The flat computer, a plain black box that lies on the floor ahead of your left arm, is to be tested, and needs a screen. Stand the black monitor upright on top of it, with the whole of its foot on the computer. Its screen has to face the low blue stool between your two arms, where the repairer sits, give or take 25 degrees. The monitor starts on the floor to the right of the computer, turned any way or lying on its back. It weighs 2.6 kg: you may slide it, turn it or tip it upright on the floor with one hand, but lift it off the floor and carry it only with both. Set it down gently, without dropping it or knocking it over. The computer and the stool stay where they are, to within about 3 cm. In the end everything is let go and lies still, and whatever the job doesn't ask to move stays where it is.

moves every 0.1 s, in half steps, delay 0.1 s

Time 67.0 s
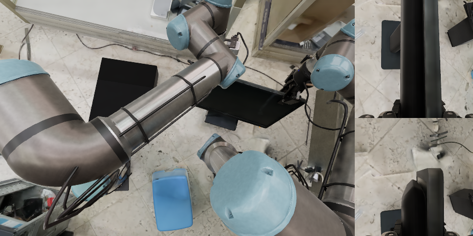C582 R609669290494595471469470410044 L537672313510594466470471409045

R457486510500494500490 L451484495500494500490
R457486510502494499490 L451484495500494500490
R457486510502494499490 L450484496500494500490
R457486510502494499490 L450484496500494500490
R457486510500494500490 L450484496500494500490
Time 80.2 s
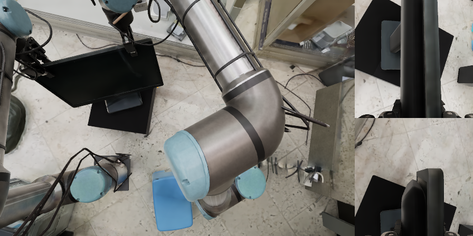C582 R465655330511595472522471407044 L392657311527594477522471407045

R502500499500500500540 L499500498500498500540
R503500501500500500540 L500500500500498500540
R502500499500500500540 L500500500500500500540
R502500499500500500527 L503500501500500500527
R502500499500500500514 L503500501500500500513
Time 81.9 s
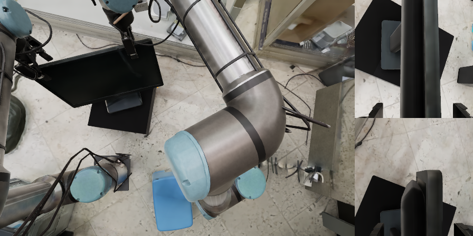C582 R465654330510596472522471407087 L392657311527594477523471407087

R495462512 L487458509
R493460513 L486456512
R494458515 L486456512
R496460514 L485458510
R496460514 L485458510
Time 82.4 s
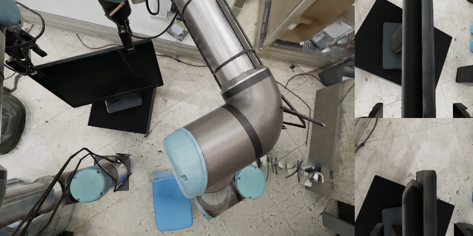C582 R464648332510596473522471407087 L390651313527594477523471407087

R496458514 L485458510
R496458514 L485456510
R494456515 L486454512
R494456515 L486454512
R494456515 L486454512
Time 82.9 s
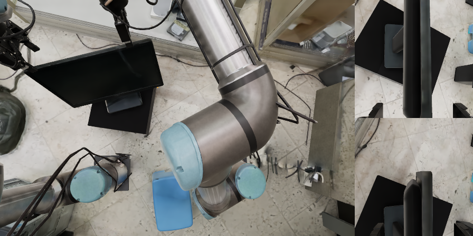C582 R464641334510596473522471407087 L388644314527594477523471407087

R495460512 L485458510
R496472509 L489470509
R497482506 L491480505
R497492504 L495490503
L496494502
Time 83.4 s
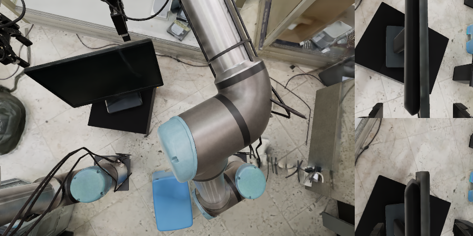C582 R463635336510596473522471407087 L387639316527594477523471407087

hold
hold
hold
hold
hold
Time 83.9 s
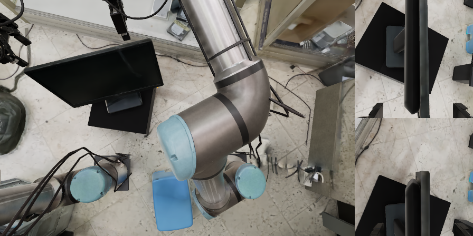C582 R463635336511596472522471407087 L386638316527594477523471407087

hold
hold
hold
hold
hold
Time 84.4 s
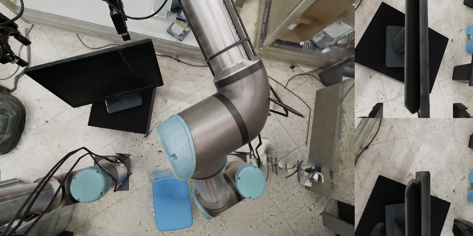C582 R463635336511595472522471407087 L386638316527594477523471407087

hold
hold
hold
hold
hold
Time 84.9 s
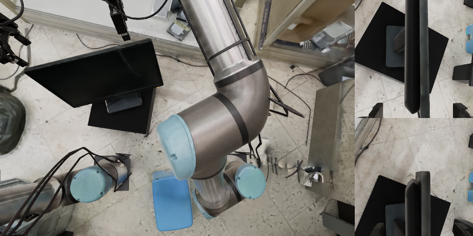C582 R463636336511595472522471407087 L386638316527594477523471407087

done
